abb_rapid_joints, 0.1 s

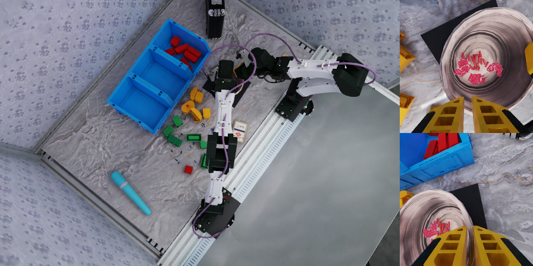R joints 12 60 19 -5 -2 24, 273 -238 65, 67 18 -72, -7 -95 -31, 6. L joints -59 126 107 -54 2 -38, 259 -120 84, 11 -27 -96, -36 -91 22, 8. Camera 87 285 1290, 11 -16 -98, -79 -61 1
T_ROB_R: MoveAbsJ [12.2,59.7,19.4,-4.7,-2.3,24.0], vmax, fine, tool0;
T_ROB_R: g_MoveTo 6.2;
T_ROB_L: MoveAbsJ [-58.8,125.9,107.3,-54.2,2.3,-37.7], vmax, fine, tool0;
T_ROB_L: g_MoveTo 8.4;

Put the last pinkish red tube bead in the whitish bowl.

T_ROB_R: g_MoveTo 1.7;
T_ROB_L: MoveAbsJ [-59.0,111.0,98.1,-63.1,-6.5,-43.0], vmax, fine, tool0;
T_ROB_L: g_MoveTo 7.9;
